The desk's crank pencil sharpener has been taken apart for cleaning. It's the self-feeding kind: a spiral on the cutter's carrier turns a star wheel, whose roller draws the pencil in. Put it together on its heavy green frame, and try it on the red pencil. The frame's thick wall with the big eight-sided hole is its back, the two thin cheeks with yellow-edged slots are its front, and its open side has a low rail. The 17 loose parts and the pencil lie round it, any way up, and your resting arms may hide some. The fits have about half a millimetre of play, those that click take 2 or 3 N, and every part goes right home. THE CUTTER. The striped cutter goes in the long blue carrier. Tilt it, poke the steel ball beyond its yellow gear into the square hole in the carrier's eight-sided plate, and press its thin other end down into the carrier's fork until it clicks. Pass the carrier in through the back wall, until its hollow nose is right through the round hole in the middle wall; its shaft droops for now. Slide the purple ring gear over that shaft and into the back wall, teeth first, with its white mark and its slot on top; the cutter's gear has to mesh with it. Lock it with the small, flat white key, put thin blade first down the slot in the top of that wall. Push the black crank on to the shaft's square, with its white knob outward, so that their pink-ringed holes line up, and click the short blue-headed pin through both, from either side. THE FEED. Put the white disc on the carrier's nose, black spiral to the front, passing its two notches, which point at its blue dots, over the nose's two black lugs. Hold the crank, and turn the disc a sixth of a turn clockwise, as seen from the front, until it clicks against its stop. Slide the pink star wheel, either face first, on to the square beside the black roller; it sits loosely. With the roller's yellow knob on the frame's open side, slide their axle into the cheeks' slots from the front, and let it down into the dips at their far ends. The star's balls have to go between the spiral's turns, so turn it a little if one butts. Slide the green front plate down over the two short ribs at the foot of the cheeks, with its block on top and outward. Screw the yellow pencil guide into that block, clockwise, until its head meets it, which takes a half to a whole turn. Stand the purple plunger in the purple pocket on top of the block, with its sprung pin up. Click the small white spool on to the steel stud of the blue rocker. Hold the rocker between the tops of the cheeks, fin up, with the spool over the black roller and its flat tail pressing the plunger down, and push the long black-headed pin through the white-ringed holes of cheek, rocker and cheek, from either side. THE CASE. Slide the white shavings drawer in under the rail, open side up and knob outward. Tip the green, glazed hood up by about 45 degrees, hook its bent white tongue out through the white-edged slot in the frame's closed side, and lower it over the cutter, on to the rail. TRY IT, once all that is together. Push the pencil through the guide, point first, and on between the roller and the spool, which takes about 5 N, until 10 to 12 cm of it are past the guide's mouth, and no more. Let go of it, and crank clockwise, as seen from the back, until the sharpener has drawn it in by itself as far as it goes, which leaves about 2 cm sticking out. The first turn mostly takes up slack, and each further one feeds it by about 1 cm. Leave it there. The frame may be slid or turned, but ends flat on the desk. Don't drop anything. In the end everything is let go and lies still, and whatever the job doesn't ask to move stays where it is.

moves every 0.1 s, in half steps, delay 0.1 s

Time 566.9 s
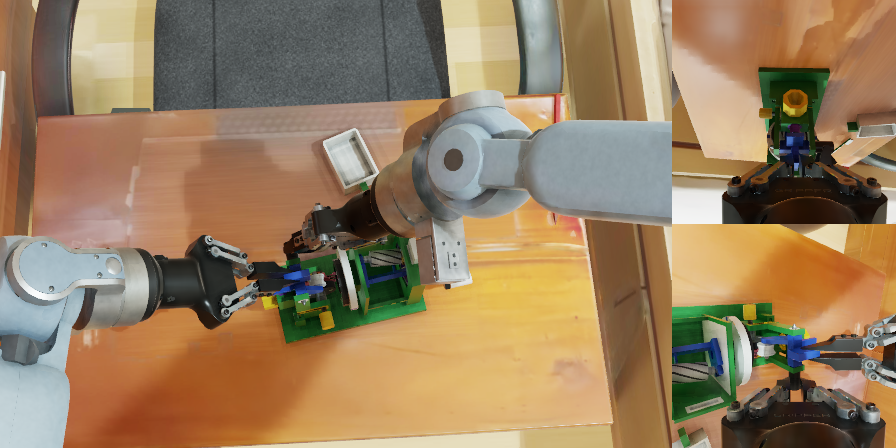C572 R489750324441581499421441483012e601634299 L493746316577561519476500597008e428696212

R501506476
R499504480
R499504482
R499504482498496500514
R499504482498496500513
R499504482496498500511
R502502494
R504502496
